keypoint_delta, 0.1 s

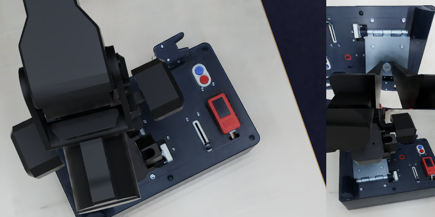R -71 650 120, 1 100 1, -90 1 -44, 12. Camera 764, 0 98 22, 100 0 0

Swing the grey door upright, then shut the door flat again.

R504487494494500499502500503
